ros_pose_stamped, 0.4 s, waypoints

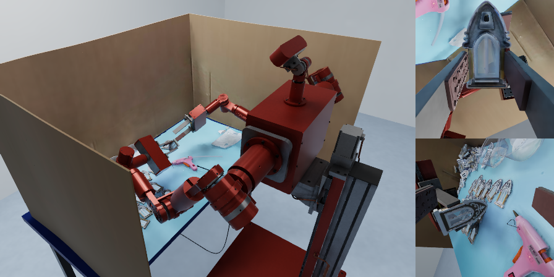R 556 -57 141, 29 88 -38, 35 -47 -81, 94. L 516 21 139, 5 -97 -24, 81 -10 58, 34. Camera -256 804 924, 49 -67 -56, -81 -59 0
right_pose: {position: {x: 0.5559, y: -0.0569, z: 0.1410}, orientation: {x: -0.828, y: -0.073, z: -0.220, w: 0.510}}
right_gripper: {position: 0.0940}
left_pose: {position: {x: 0.5158, y: 0.0214, z: 0.1390}, orientation: {x: 0.694, y: 0.371, z: -0.259, w: 0.559}}
left_gripper: {position: 0.0343}

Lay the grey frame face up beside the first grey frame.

right_pose: {position: {x: 0.5378, y: -0.0503, z: 0.1582}, orientation: {x: -0.760, y: -0.074, z: -0.252, w: 0.594}}
left_pose: {position: {x: 0.5184, y: 0.0034, z: 0.1587}, orientation: {x: 0.580, y: 0.407, z: -0.313, w: 0.632}}
left_gripper: {position: 0.0236}
